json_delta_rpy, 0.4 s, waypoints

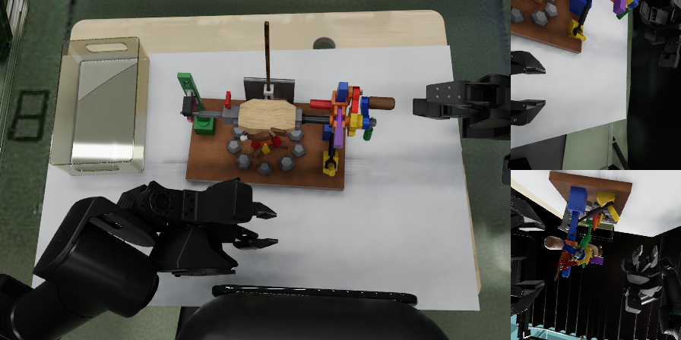R 446 -214 163, 4 100 4, -18 -3 98, 62. L 250 34 119, 0 -72 -69, -100 0 0, 33. Camera 137 8 821, 29 6 -96, 1 -100 -6

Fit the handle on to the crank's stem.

{"done": true}
